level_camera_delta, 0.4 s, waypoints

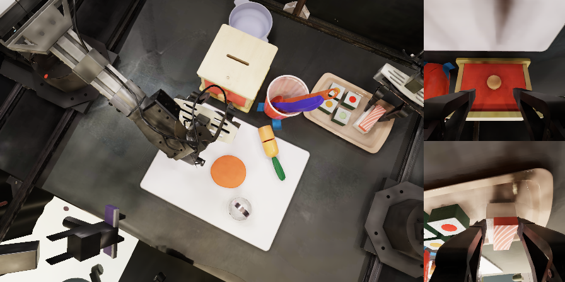R 425 676 208, -25 93 -27, 73 0 -68, 35. L 17 624 221, 29 74 60, -90 0 44, 50. Camera 707, 0 98 19, 100 0 0

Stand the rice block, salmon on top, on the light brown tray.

R500500500500500500512 L500500500500500500501
